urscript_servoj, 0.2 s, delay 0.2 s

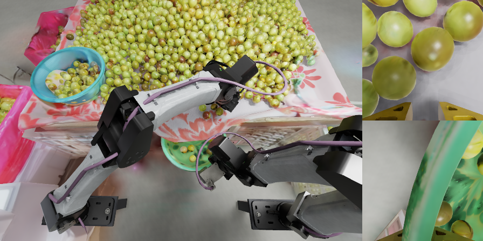R joints 49 103 21 11 2 -85, 172 -125 291, 24 23 -94, 68 65 33, 8. L joints -53 147 131 -45 -7 -12, 382 -159 408, 38 -29 -88, -63 -78 -1, 18. Camera 54 2 923, 42 1 -91, 2 -100 -1
servoj([0.8485, 1.7948, 0.3719, 0.1842, 0.0346, -1.4867]) # right
rq_move(234) # right
servoj([-0.9210, 2.5730, 2.2787, -0.7917, -0.1188, -0.2049]) # left
rq_move(206) # left

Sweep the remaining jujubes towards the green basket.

rq_move(255) # right
servoj([-0.9211, 2.5583, 2.2249, -0.8045, -0.0995, -0.1940]) # left
